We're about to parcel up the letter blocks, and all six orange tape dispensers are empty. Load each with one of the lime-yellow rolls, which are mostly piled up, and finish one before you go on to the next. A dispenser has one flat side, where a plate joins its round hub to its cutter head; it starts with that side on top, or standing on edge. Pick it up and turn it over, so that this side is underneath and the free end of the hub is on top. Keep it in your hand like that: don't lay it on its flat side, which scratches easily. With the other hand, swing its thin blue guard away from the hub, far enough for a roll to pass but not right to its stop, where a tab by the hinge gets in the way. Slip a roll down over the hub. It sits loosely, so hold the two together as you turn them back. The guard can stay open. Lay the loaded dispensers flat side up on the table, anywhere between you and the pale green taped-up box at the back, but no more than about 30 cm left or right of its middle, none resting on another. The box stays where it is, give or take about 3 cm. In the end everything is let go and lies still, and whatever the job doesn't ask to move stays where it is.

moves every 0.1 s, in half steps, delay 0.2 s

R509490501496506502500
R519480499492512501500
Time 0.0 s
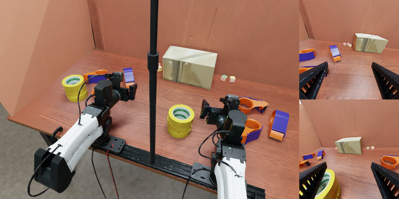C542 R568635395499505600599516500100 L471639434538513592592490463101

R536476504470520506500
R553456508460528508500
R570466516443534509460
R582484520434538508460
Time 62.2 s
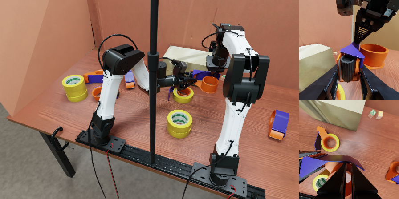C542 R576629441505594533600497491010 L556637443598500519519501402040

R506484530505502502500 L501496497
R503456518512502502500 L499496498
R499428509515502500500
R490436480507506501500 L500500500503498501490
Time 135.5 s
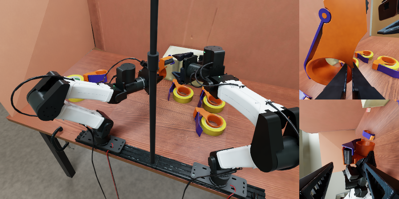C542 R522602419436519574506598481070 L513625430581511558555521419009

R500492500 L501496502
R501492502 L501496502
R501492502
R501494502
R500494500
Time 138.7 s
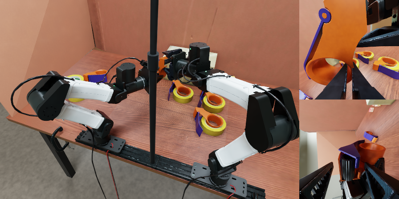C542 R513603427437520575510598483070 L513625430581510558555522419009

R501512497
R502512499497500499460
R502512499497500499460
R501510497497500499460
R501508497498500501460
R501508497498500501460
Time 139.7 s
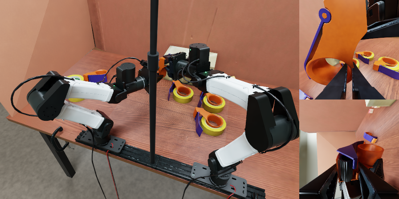C542 R514604427438520576511598483041 L513624430581510558556522420014

R500488500 L491512495497504503500
R500488500 L478500483498504501500
R500488500 L464486472
R504498509509502490490 L439458478498492496500
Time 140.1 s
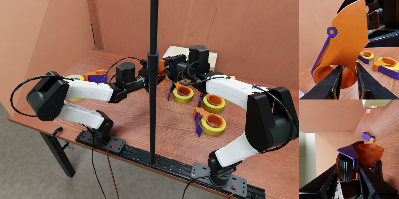C542 R514606427439522576511598481041 L513624429581510557554521419029

R509508516517502478490 L422440489497482497500
R512538534536502450490 L424418516482472503500
R515566550550502429490 L433408537469466509500
R510602554560498405490 L451418553455466517500
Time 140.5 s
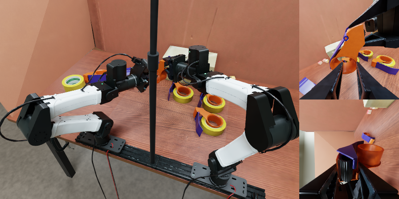C542 R514607430440519578522597493041 L500613426576517563561518423029

R505618552565496390490 L463438561447468522500
R489608537573490385490 L487466566443472528500
R480594524579484382490 L504482566443476528500
R463576509580484386490 L510510576440472534500
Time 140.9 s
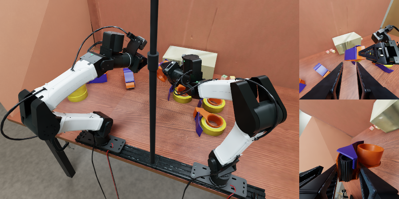C542 R513621437446519582559578521041 L495602433563544564569507428029

R452566499583486392490 L510530587441468540500
R440550486576488412490 L503556579444468543500
R436542477566492431490 L497570564449472543500
R454532478544496455490 L489562537462480533500
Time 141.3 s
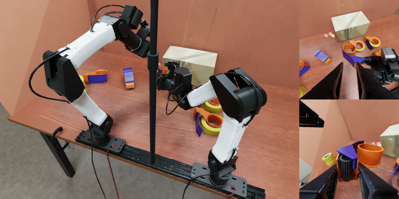C542 R501630435442507582581521555041 L500607446538581544577498437029

R472526486527498471490 L488550522475486523500
R495518498513504484490 L484528509488490514500
R503512503507504491490 L484514504494492507500
R505510502502504495490 L486512502496494506500
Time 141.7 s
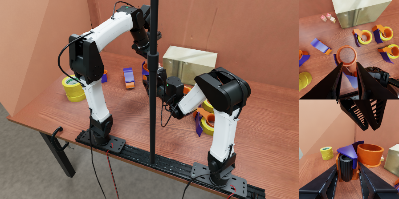C542 R495633432440502580580501560041 L500614449527590535580499441029

R505510502500504496490 L487514501496494506500
R506512504 L487514501496496506500
R505510502 L487514501496496506500
R505510502 L489512500495496504500
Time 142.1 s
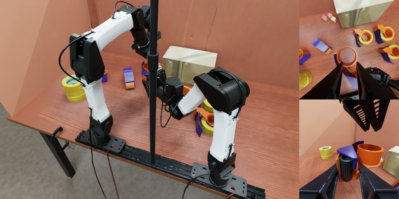C542 R495633433440502580580499560041 L499614449526590535581500441029

R504508500 L492512501497496503500
R503506501 L494510502
L497508499
L497508499
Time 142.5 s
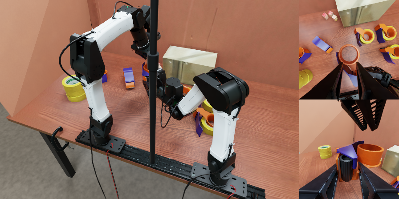C542 R495634433441503581581499559041 L498614450524591535582500443029

L497508499
L499508498
L499506498
L499506498
L500504500
hold
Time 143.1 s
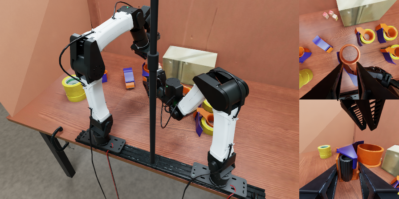C542 R495634433441503581581498559041 L498615450523591534582500443029

hold
hold
L506512500494504500480
L512522502489508500480
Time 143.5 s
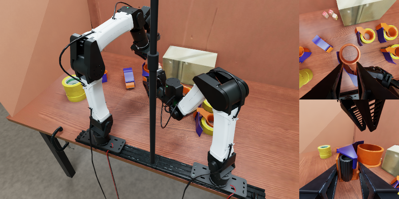C542 R495634433441503581581498559041 L498615450523591534582500443024

L509544507484506502491
L505556511482506503500
L500544506489506500500
L499526503497506497500
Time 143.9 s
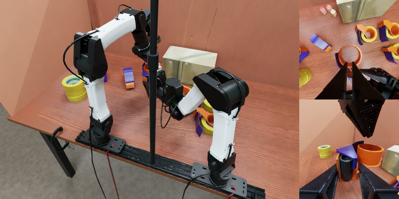C542 R495634433441503581581498559041 L498623452520594526582498443009

L495506498500508496500
L488496498502510495500
L476492499504508494500
L468488496504508494500
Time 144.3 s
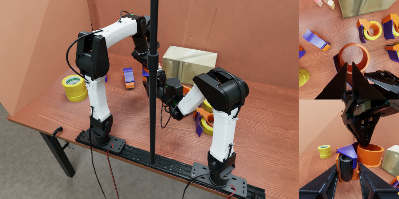C542 R495634433441503581581499559041 L496628453520595523582497442009

L456488493506506498500
R503494501 L449490493506504500500
R509494505 L447492492507502501500
R509492507 L452490490507502501500
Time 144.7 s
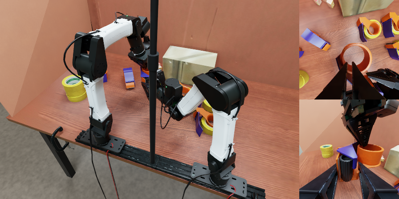C542 R494635432439504579579499561041 L491628452523595523581495441009

R506490504 L468478492508502499500
R501492502 L481464495512500497500
R497494499 L491456504512500497500
R497494499 L496452512509500501500
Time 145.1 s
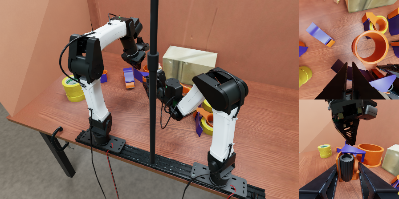C542 R495635433441504581581499559041 L484628452521595524582496443009

R497494499 L489438526513492499500
R497494499 L485428543516486496500
R497494499 L446446551517470495540
R497494499 L412462559518458492540
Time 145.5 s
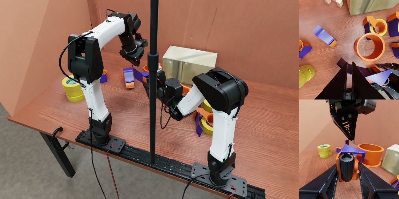C542 R495635433442503581581499559041 L482622454520594528584498446009

R497494499 L375480559519448494520
R497494499 L356494550516446498500
R497494499 L345512528509446501500
R500494500 L343522518505448502500
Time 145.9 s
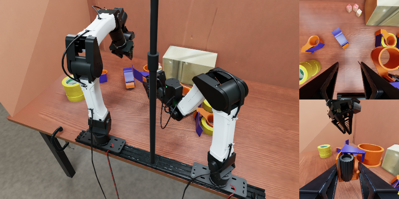C542 R495635433442503581581499559041 L460622466511591540597499475050

R500494500 L343528499502450504500
R500494500 L344530485501452502500
R500494500 L347534471499452503500
R498494501 L350534463499454503500
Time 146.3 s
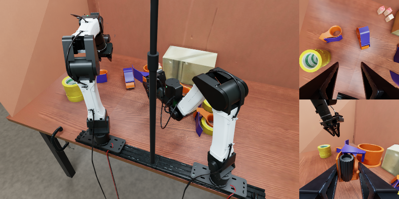C542 R495635433442503581581499559041 L435628467499592540600500502050

R498496501 L353536455501456502500
L354538453501456502500
L359544453500458500500
L362550456500460500500
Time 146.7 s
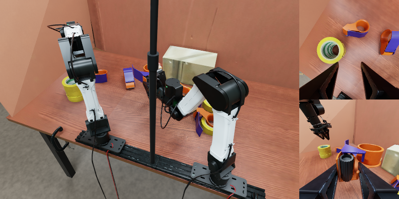C542 R495635433442503581581498559041 L407635459486592537595501533050

L389554468500470500500
L418552480501480502500
L457534496503492501500
L481520501
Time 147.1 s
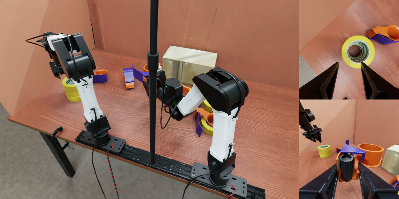C542 R495635433442503581581498559041 L385645453477591534584501554050

L495506504
L500502504
hold
hold
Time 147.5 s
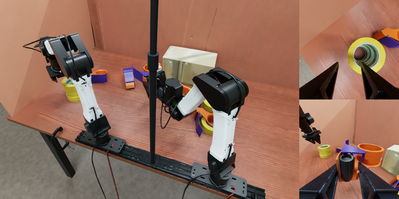C542 R495634433441503581581498559041 L383647453477591534584501555050

hold
hold
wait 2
L506508508
L511516515498502496500
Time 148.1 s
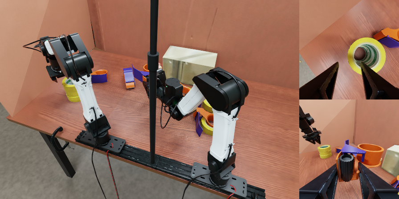C542 R495634433441503581581498559041 L383647453477591534584502554050

L507536521
L503552527
L503554527
L505550522
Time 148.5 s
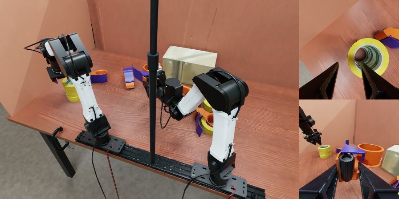C542 R495634433441503581581498559041 L381652455477591534585502553050

L502530514
L502514510
L502502506499500498460
L499500503499498498460
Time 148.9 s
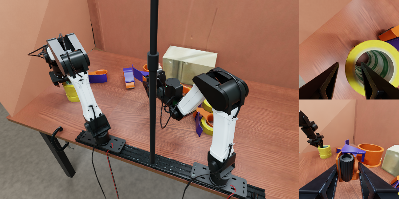C542 R495634433441503581581498559041 L381659457478592533585501553050

L499498503502498499471
L499498503499498498479
L499498503500498500479
L499496503500498500479
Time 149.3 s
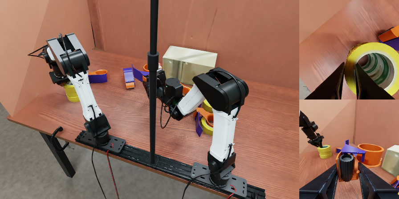C542 R495634433441503581581498559041 L381659458478592534585501553022

L498464512504498505490
L497432519506498510490
L510398528509502511490
L517366541515506515490
L546334563524516520490
L572312574530522524490
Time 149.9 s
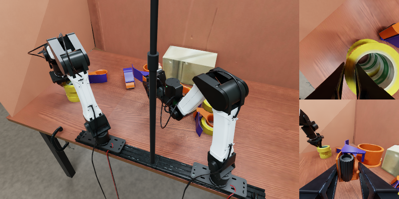C542 R495634433441503581581498559041 L383655457480594529586502552022

L596322573528526521490
L605342564526528515490
L614348550526528515490
L622342542526528515490
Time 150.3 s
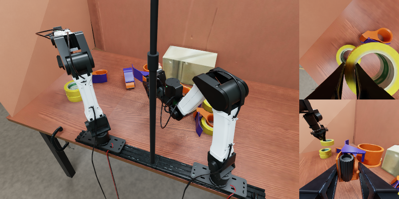C542 R495634433441503581581498559041 L398636467480590538593505536022

L632330531528528516490
L636326525531528517490
L643338510528528516490
L645352500526528515490
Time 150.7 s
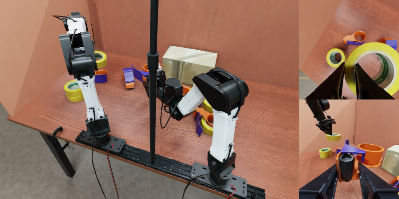C542 R495634433441503581581498559041 L421621473484588545598509516022

L650374489521530513490
L651386482519530514490
L655410476512530514490
L657434475508530514490
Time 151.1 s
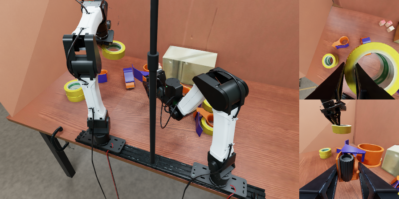C542 R495634433441503581581498559041 L452605471490586551598517490022

L655470472501532517490
L655490465497532519490
L639510455495530519490
L625522452496530517490
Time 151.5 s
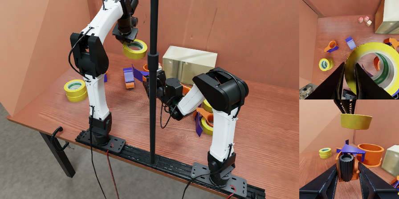C542 R495634433441503581581498559041 L477605465493588547591524467022

L580520464500520511490
L546518476503512507490
L516504491508502503490
L500490500511496500490
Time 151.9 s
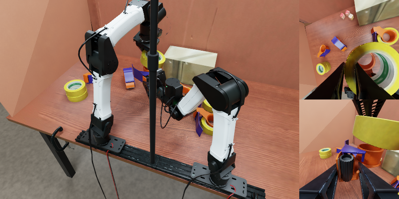C542 R495634433441503581581498559041 L496612458495591542582528450022

L498478501512496497490
L497474499509496496490
L498472496509496496490
L498472496509496496490
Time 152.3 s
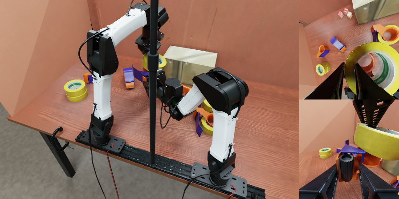C542 R495634433441503581581498559041 L496615459493590542581530450022

L498472496509496496490
L498472496509498496490
L498474496509498496490
L498474496507498495490
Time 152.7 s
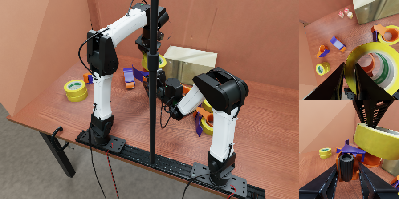C542 R495634433441503581581498559041 L496614459492590543582530451022

L497480499505500496490
L500488500
L501492502
L501494502
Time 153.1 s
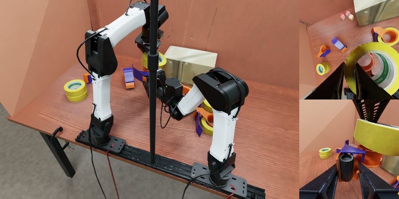C542 R495634433441503581581498559041 L495612458493589545582530452022

hold
hold
hold
hold
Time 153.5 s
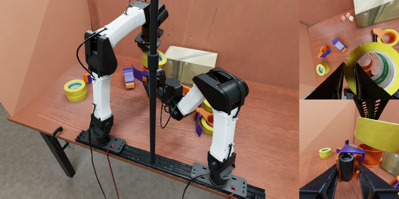C542 R495634433441503581581498559041 L496611459494589546582530452022

hold
L499514503496500500490
L500526504491498499490
L502538504489498500490
L500548506486498502490
L499558507484498504490
L499568509482498508490
L498560505483500507490
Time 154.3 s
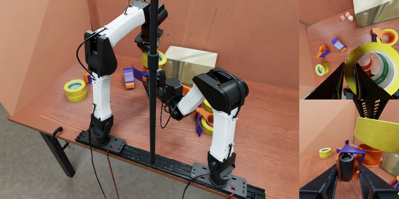C542 R495634433441503581581498559041 L495612459495590544583528452022

L494548502487500505490
L490542502489502505490
L487542501491502504490
L487542499490502502490
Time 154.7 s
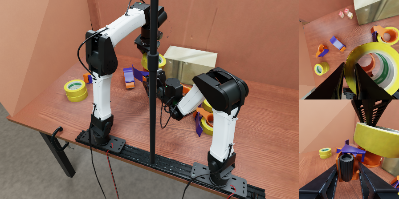C542 R495634433441503581581498559041 L495615460494591542583528451022

L485538495488502498490
L490534491489502489490
L493534488488504481490
L495536487487504475490
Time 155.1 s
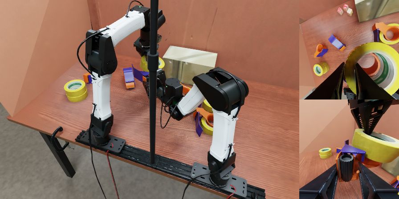C542 R495634433441503581581498559041 L493619460495592539583526450022

L495538487487504473490
L492536492487502475490
L491530495491500478490
L496528495492500486490
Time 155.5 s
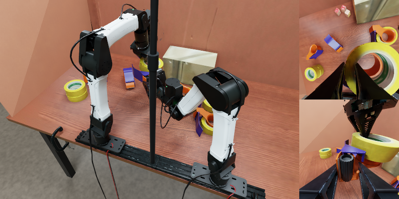C542 R495634433441503581581498559041 L491622461508592537586513450022

L498526494495500493490
L500524496
L498522494
L498520494
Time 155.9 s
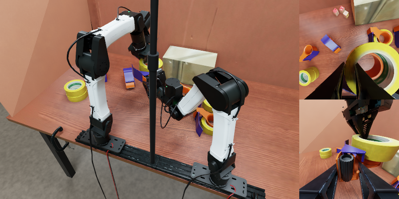C542 R495634433441503581581498559041 L491623461511592537586510450022

L498520494
L498520494
L498516494
L498508496
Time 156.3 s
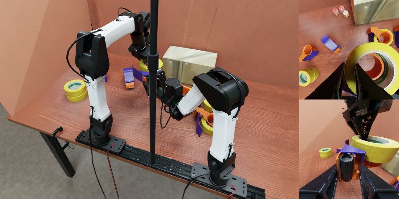C542 R495634433441503581581498559041 L491624461511592537586509450022

L499504498
hold
hold
hold
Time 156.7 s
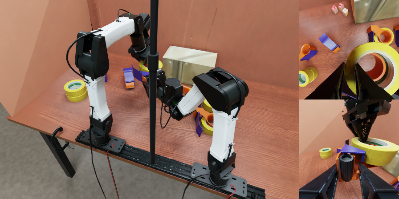C542 R495634433441503581581498559041 L491625460512593536586508450022

L499502498498500501515
L499502498498500501515
L500500500498500501513
R502494499
R500492500 L500504500
